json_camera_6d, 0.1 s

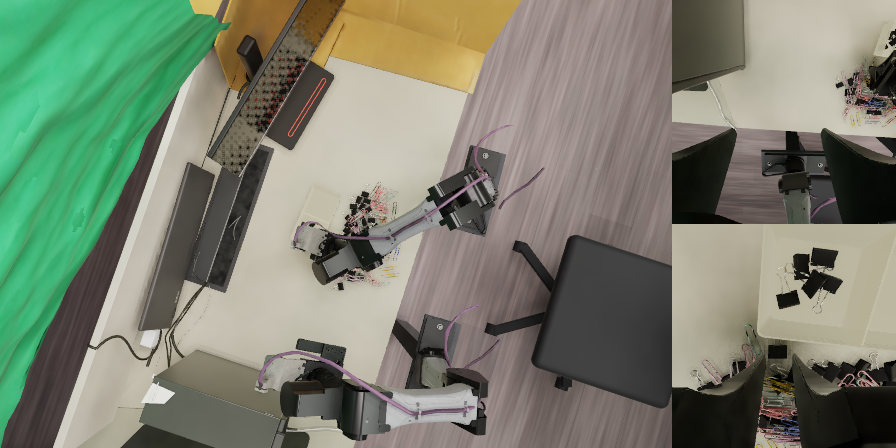R -11 67 1432, -48 -8 87, 28 -96 6, 27. L -41 301 1134, -44 -5 89, 25 -97 6, 87. Camera 1461, 0 -6 -100
{"right": {"position": [-0.011, 0.067, 1.432], "rotation": [-0.830, -0.273, -0.486, 0.278, -0.959, 0.065], "gripper": 0.027}, "left": {"position": [-0.041, 0.301, 1.134], "rotation": [-0.861, -0.250, -0.443, 0.248, -0.967, 0.064], "gripper": 0.087}}

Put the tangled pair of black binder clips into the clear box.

{"right": {"position": [-0.012, 0.067, 1.440], "rotation": [-0.832, -0.270, -0.484, 0.277, -0.959, 0.058], "gripper": 0.027}, "left": {"position": [-0.041, 0.301, 1.134], "rotation": [-0.860, -0.251, -0.444, 0.249, -0.966, 0.064], "gripper": 0.087}}
